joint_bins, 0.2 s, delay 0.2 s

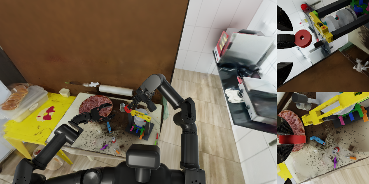R joints -117 -6 80 -48 45 -89 20, 466 96 405, 8 48 -88, -77 59 25, 18. L joints 68 76 80 -130 -121 -5 36, 426 222 414, 55 -80 -26, 80 40 45, 65. Camera -121 26 1207, 68 1 -73, 4 -100 2

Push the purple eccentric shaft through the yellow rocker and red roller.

118 129 140 120 172 128 72 0 128 128 128 128 128 128 128 156
